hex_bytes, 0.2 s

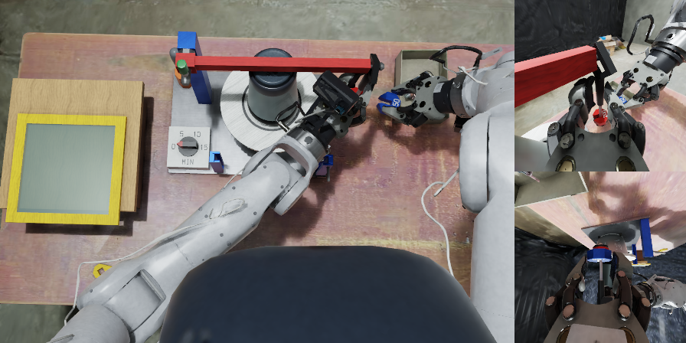R 266 911 296, -55 81 18, -30 1 -95, 42. L 193 823 310, 66 0 75, 75 0 -66, 15. Camera 1067, 0 98 17, 100 0 0

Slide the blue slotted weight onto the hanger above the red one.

7C180C83E7FA8117F6FFF800800800800800800FFF
